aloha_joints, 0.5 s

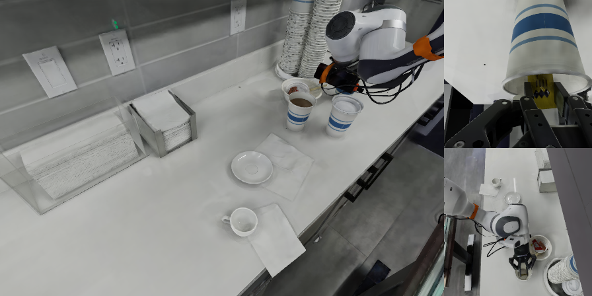R joints -18 18 4 -115 -68 126 121, 581 -294 119, 3 -76 -65, 100 6 -1, 29. Camera 271 598 574, 52 -44 -73, -64 -77 1
[-0.308, 0.313, 0.074, -2.016, -1.187, 2.196, 2.105, 0.32]

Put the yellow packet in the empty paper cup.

[-0.287, 0.307, 0.057, -2.031, -1.202, 2.208, 2.123, 0.00]
